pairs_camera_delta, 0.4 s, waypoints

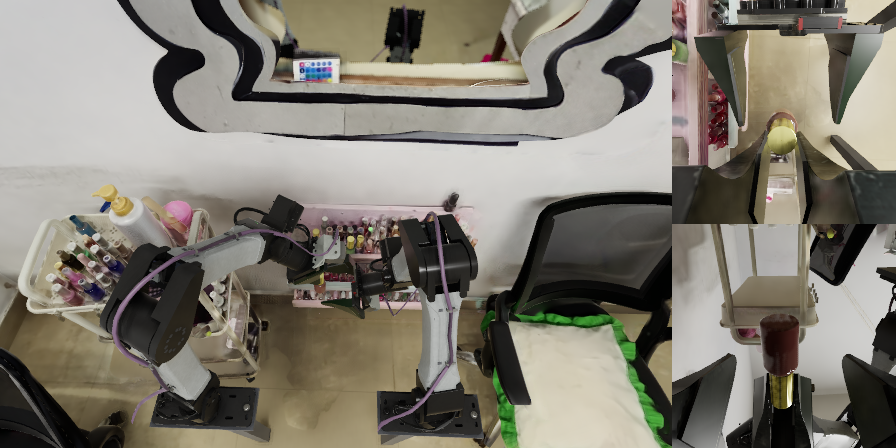R -23 154 917, -94 22 27, 3 83 -56, 86. L -44 125 883, 67 40 62, 1 83 -55, 20. Camera 950, 0 -55 -83

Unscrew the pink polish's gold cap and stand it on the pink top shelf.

R: grip=+1 | L: position x=+18 y=-1 z=-10 rotation rx=-0.8 ry=+4.1 rz=+2.5 grip=-20
